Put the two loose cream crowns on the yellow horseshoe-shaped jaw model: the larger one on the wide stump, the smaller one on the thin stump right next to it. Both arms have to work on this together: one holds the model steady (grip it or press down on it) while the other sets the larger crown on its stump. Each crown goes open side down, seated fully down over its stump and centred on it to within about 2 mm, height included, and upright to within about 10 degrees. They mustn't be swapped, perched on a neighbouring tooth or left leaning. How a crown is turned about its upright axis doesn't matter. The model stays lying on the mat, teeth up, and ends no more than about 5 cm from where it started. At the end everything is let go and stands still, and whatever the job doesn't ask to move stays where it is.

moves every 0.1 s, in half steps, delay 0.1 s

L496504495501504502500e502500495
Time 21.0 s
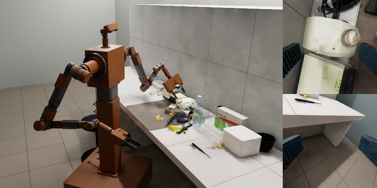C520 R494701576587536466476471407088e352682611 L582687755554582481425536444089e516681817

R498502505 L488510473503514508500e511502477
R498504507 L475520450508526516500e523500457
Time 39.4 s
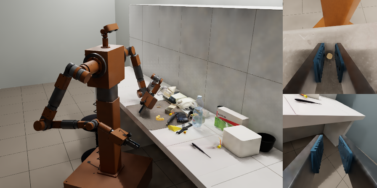C520 R494701576587536466476471407017e352682612 L498708711447583482468500595015e512688785

R500500500500500500490 L498506501
L500506500
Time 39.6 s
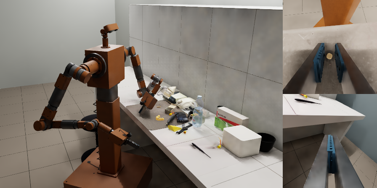C520 R494701576587536466476471407000e352682612 L497709711447583482468500595015e512688785

L500504500
hold
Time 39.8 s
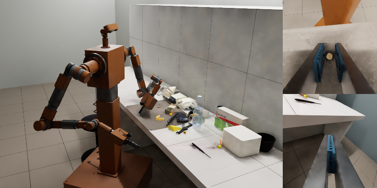C520 R494701576587536466476471407000e352682612 L497709711447583482468500595015e512689786

hold
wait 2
L500500500500500500490
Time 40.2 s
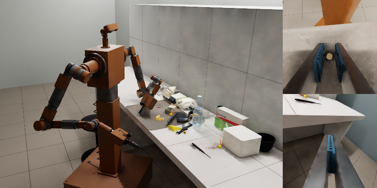C520 R494701576587536466476471407000e352682612 L497709711447583482468500595015e512689786

L500500500500500500490
hold
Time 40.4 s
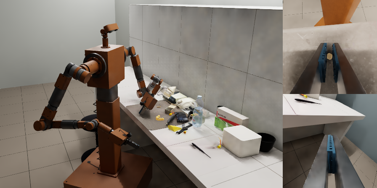C520 R494701576587536466476471407000e352682612 L497709711447583482468500595008e512689786

hold
hold
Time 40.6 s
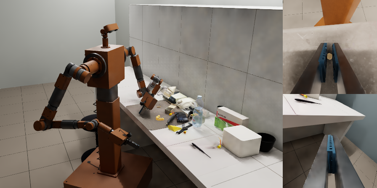C520 R494701576587536466476471407000e352682612 L497709711447583482468500595008e512689786

L500488500
L500476500
L500472500
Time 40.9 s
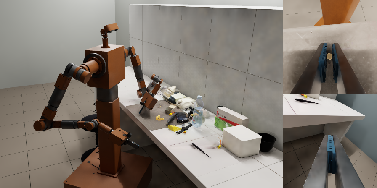C520 R494701576587536466476471407000e352682612 L498709711447583483468499595008e512688785

L502472499
L502478499
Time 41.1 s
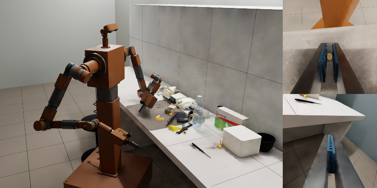C520 R494701576587536466476471407000e352682612 L498706711447583483468499595008e513688784

L502478499
L500474500
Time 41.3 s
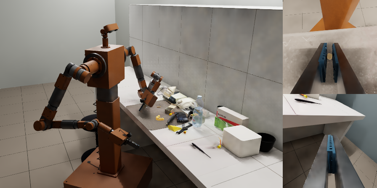C520 R494701576587536466476471407000e352682612 L498703711447583483468499595008e514687783

L499472498
L501472497
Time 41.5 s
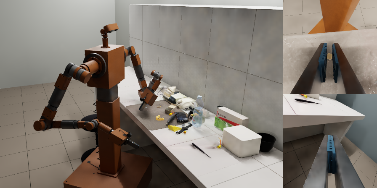C520 R494701576587536466476471407000e352682612 L498700711447583483468499595008e516686782

L502478499
L502490499
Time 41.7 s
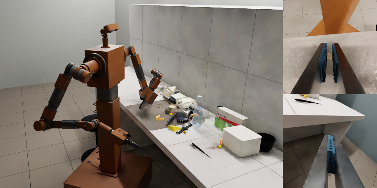C520 R494701576587536466476471407000e352682612 L498698711447583483468499595008e517686781

hold
hold
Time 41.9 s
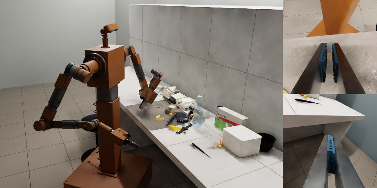C520 R494701576587536466476471407000e352682612 L498697711447583483468499595008e517685780

hold
L507502495e504498494
L523506481502504499500e510492481
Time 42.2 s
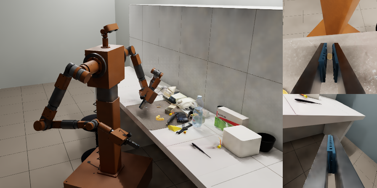C520 R494701576587536466476471407000e352682612 L498697711447583482468500595008e517685780

L543510465501508497500e519484465
L560514454499510496500e526476456
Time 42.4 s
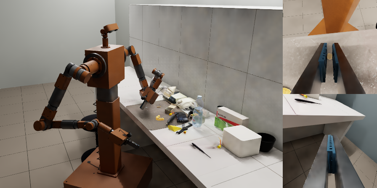C520 R494701576587536466476471407000e352682612 L500697709447583484469499595008e518685778

L570514448499512498500e530470448
L575512444501514497500e533462439
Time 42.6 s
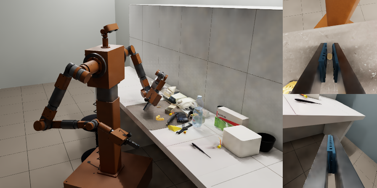C520 R494701576587536466476471407000e352682612 L506699705447584485473500596008e521682774

L575510444501516497500e533456434
L571508450500518500500e530454436
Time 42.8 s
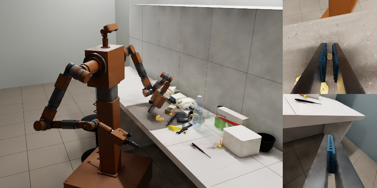C520 R494701576587536466476471407000e352682612 L516701697447584490480500598008e525677765

L561504458501518502500e527452441
L549500465499516503500e523454447
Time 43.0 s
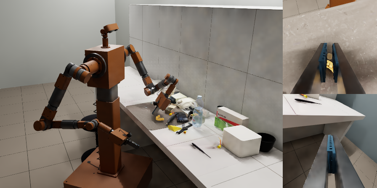C520 R494701576587536466476471407000e352682612 L524702692446584494488500599008e528672759

L539498473499514503500e518460455
L527498481501510504500e513468465
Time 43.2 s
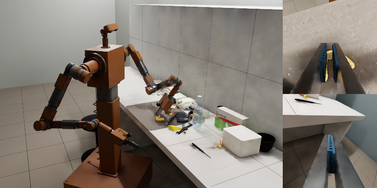C520 R494701576587536466476471407000e352682612 L529703689445583496494500600008e530668753

L515498490501506502500e508480480
L505498496e502492493
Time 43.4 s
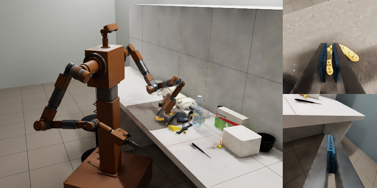C520 R494701576587536466476471407000e352682612 L531702687444583499497499600008e532665750

hold
hold
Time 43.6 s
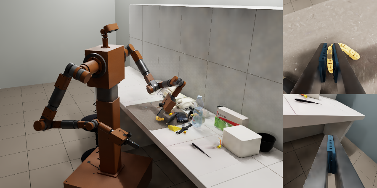C520 R494701576587536466476471407000e352682612 L532702687444583499497500600008e532664750

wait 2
R504506516503498501500e503502508
R515520558507492502500e510508528
R532534614513484501500e519516557
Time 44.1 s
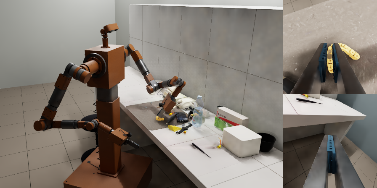C520 R495703580587537468478472407000e352682613 L532702687444583499497500600008e532664750

R547536666517476500500e530518581
R558522709520472497500e539518599
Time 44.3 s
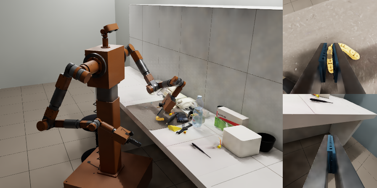C520 R498707595589540477485477404000e354684620 L532702687444583499497500600008e532664750

R563496735523468494500e547514609
R566464747522464490500e551506609
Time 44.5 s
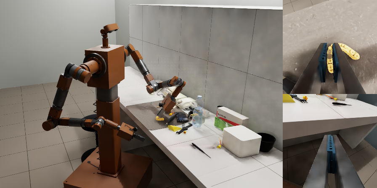C520 R505709619591540491497484401000e359686631 L532702687444583499497500600008e532664750

R562436742520466484500e552498606
R553414719518470480500e549492597
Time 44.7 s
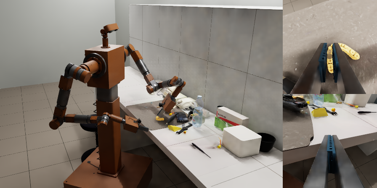C520 R512704645593536506510492401000e364686642 L532702687444583499497500600008e532664750

R542410683515474482500e543488582
R529420636512482485500e534488562
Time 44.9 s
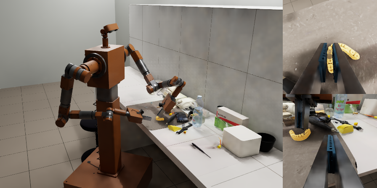C520 R517695668594528519521497402000e369686652 L532702687444583499497500600008e532664750

R516448577507490489500e520492537
R506480528502496495500e507496514
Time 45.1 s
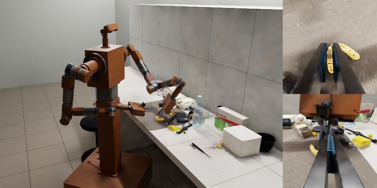C520 R520687681594522525526499403000e372684658 L532702687444583499497500600008e532664750

R501498504
hold
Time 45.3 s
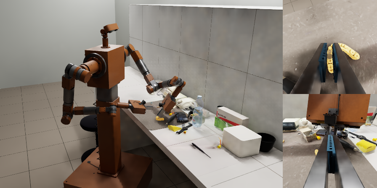C520 R520685684594521527527500404000e373684660 L532702687444583499497500600008e532664750

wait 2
R509508512e510504498
R529528538503496497500e531518486
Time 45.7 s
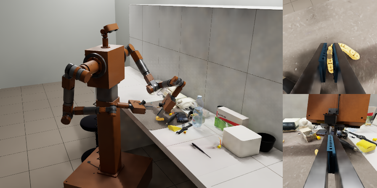C520 R521686684594521526527500404000e374684659 L532702687444583499497500600008e532664750

R547550564504492494500e553532470
R551570569500492496500e566536460
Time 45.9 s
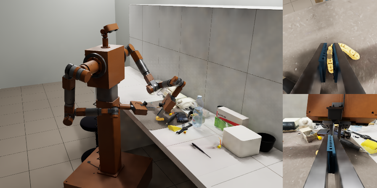C520 R525690689594519528528501404000e378687658 L532702687444583499497500600008e532664750

R544570554497492497500e563532462
R526550531e542520474
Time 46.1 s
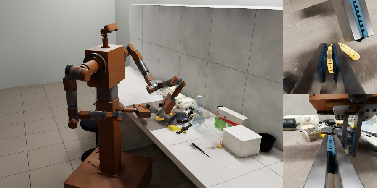C520 R530697695594517531531501405000e384690654 L532702687444583499497500600008e532664750

R510518511e517508489
R503504503
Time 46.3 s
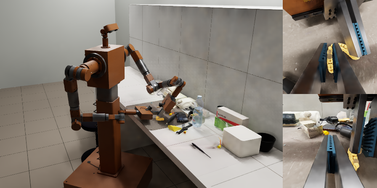C520 R533701698593517532532500405000e388692651 L532702687444583499497500600008e532664750

hold
hold
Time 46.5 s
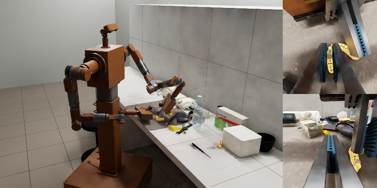C520 R533702698593517532532500405000e388692651 L532702687444583499497500600008e532664750

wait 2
R498502501 L500502500
R498506501 L501504502
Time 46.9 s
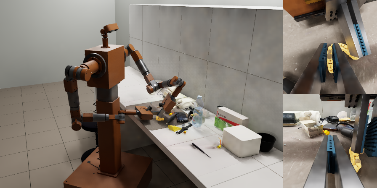C520 R533702698593517532532500405000e388692651 L532702687444583499497500600008e532664750

R499508503 L501504502
R499508503 L501504502
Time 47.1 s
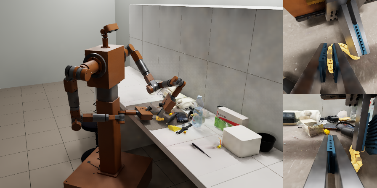C520 R532703698593517532532499405000e388692650 L532702687444583499498500600008e532664750

R498506501 L501504502
R498506501 L500504500
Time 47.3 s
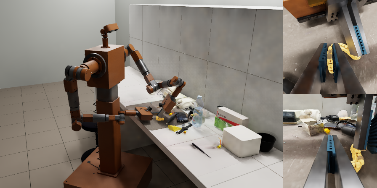C520 R532703699593517532532499405000e388692650 L532703687444583499498500600008e532664750

R498506501 L500504500
hold
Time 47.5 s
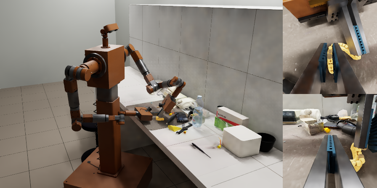C520 R532704699593517532532499405000e388693649 L532703687444583499498500600008e532664750

R500504500 L500502500
R500504500 L500502500
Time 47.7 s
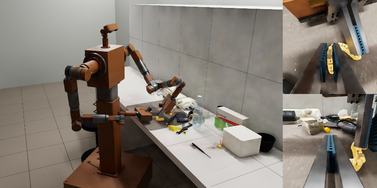C520 R532704699593517532532499405000e388693649 L532703687444583498498500600008e532664750

R498504501 L501502502
R497506499 L500504500
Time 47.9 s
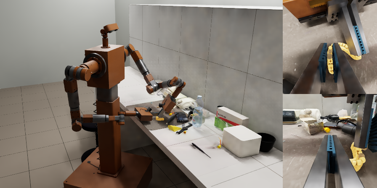C520 R532704699593517532532499405000e389693649 L532703687444583498497500600008e532665750

R497506499
R500506500 L498502501
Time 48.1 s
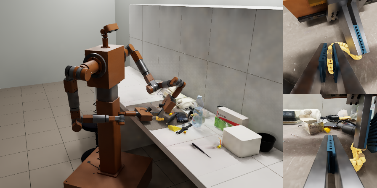C520 R532704699593516532532499405000e389693648 L532704687444583498497500600008e532665750

R500506500 L501504502
R498506501
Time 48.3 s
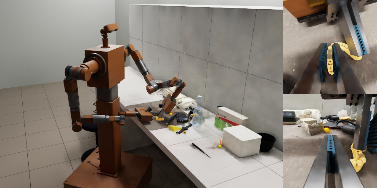C520 R532704699593516532532499405000e389693648 L532704687444583499497500600008e532665750

R498506501 L500502500
R498504501
